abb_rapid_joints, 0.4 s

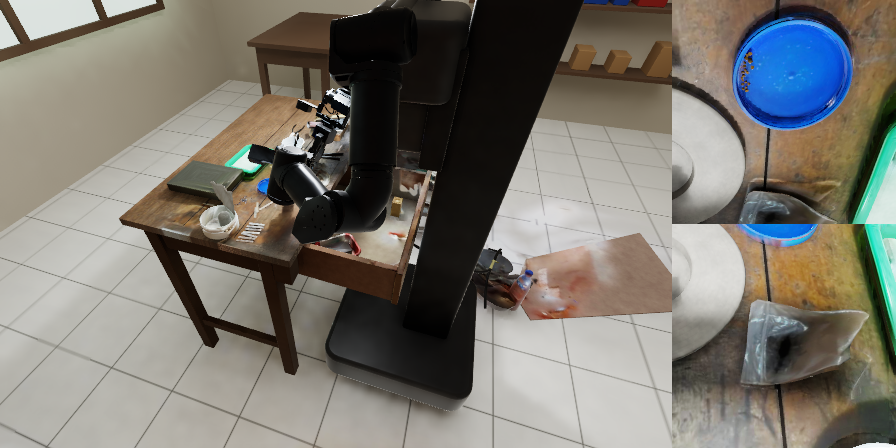R joints 20 -22 12 -124 -87 58 -51, 266 -81 39, 32 41 -85, -3 -90 -44, 45. L joints 11 39 -27 -121 96 42 42, 272 65 40, 29 -52 -80, -2 -84 54, 46. Camera -142 873 687, 24 -70 -68, -95 -32 -1
T_ROB_R: MoveAbsJ [19.7,-22.3,11.5,-123.8,-87.4,58.0,-50.7], vmax, fine, tool0;
T_ROB_R: g_MoveTo 45.1;
T_ROB_L: MoveAbsJ [10.9,38.8,-26.7,-120.8,96.5,41.7,42.0], vmax, fine, tool0;
T_ROB_L: g_MoveTo 46.0;

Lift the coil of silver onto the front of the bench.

T_ROB_R: MoveAbsJ [9.2,-26.9,10.3,-121.3,-124.3,62.1,-78.8], vmax, fine, tool0;
T_ROB_R: g_MoveTo 77.6;
T_ROB_L: MoveAbsJ [0.5,43.5,-24.5,-121.1,125.3,50.0,59.3], vmax, fine, tool0;
T_ROB_L: g_MoveTo 77.7;
